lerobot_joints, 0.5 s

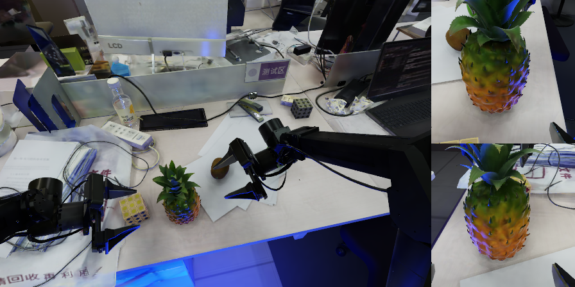R joints 13 115 77 -30 -72 -68, 359 -50 110, -13 94 -30, 99 13 -2, 88. L joints 7 103 60 -41 71 86, 331 177 106, 14 -94 -32, -99 -14 0, 88. Camera 75 25 603, 64 -12 -76, -19 -98 0
{"right_j1.pos": 12.7, "right_j2.pos": 115.0, "right_j3.pos": 77.0, "right_j4.pos": -30.4, "right_j5.pos": -72.0, "right_j6.pos": -68.2, "right_grip.pos": 100, "left_j1.pos": 7.4, "left_j2.pos": 102.6, "left_j3.pos": 60.1, "left_j4.pos": -40.7, "left_j5.pos": 71.1, "left_j6.pos": 85.5, "left_grip.pos": 100}

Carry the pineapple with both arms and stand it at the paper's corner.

{"right_j1.pos": 17.8, "right_j2.pos": 115.3, "right_j3.pos": 73.0, "right_j4.pos": -13.4, "right_j5.pos": -69.6, "right_j6.pos": -54.6, "right_grip.pos": 100, "left_j1.pos": 1.1, "left_j2.pos": 100.7, "left_j3.pos": 54.3, "left_j4.pos": -19.2, "left_j5.pos": 71.1, "left_j6.pos": 66.3, "left_grip.pos": 100}
